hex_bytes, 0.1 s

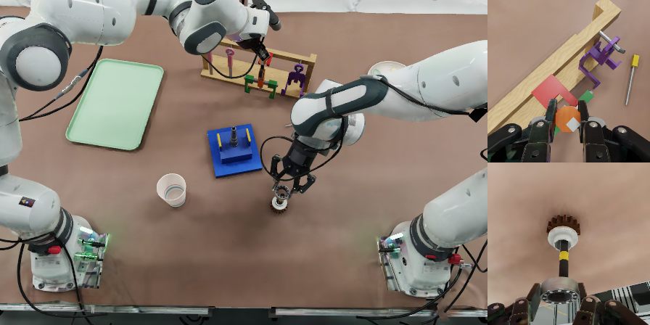R 132 977 382, -35 76 -54, 85 2 -52, 44. L 80 857 803, 44 85 28, 51 2 -86, 22. Camera 1100, 2 90 44, 100 -2 0

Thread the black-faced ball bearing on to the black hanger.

800800800800800800F388117EA80F800800800FF1
